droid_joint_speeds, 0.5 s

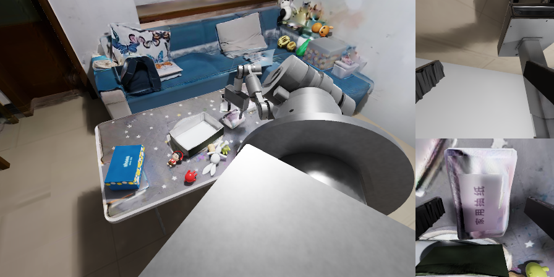R joints 114 -36 -41 -41 5 93 55, 494 -921 71, 0 0 -100, -97 23 0, 96. L joints 9 77 -138 13 42 119 -16, 542 450 161, -73 0 -68, 0 -100 0, 96. Torso joints 144. Base. Head -52 48. Camera 40 -49 918, 41 -53 -75, -80 -60 -1

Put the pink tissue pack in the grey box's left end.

[0.00, -0.01, 0.01, 0.09, -0.01, -0.09, 0.00, 0.00, 0.00, 0.00, 0.00, 0.00, 0.00, 0.00, 0.00, 0.00, 0.000, 0.000, 0.000, 0.000, 0.00, 0.00]
